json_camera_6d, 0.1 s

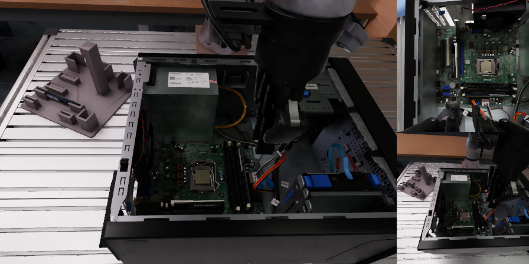R 90 8 358, -5 72 69, -1 -69 72, 22. Camera 493, 5 -62 -79
{"arm": {"position": [0.090, 0.008, 0.358], "rotation": [-0.999, -0.033, -0.038, -0.005, -0.691, 0.723], "gripper": 0.022}}

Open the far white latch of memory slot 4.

{"arm": {"position": [0.090, 0.011, 0.360], "rotation": [-0.999, -0.031, -0.036, -0.005, -0.691, 0.723], "gripper": 0.022}}
